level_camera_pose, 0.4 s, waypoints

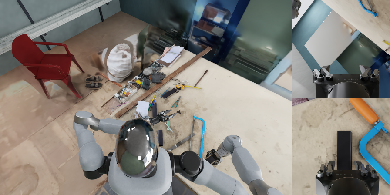R 454 1204 254, -20 97 -11, -50 0 87, 54. L 188 964 534, 90 -7 42, -27 67 69, 84. Camera 1220, -1 83 56, 100 1 0
R613801314480597489450500587054 L547741384590493542473567569084

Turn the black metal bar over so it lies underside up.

R614791313480597489450500587068
